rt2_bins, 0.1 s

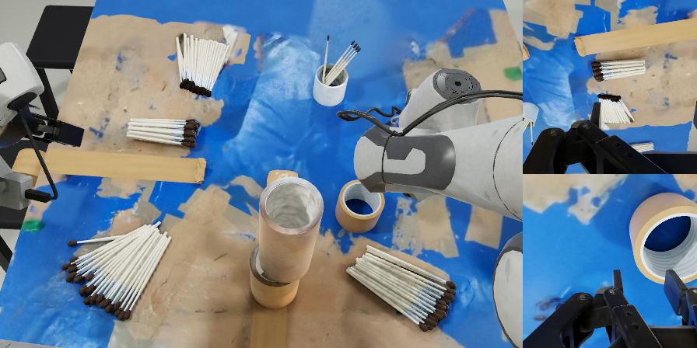R 459 -254 139, 15 6 -99, -46 89 -2, 41. L 346 314 404, 45 -7 -89, 19 98 2, 81. Camera -60 -23 993, 51 3 -86, 5 -100 0

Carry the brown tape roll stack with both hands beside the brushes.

0 125 130 137 130 126 135 137 127 120 129 128 128 120 21
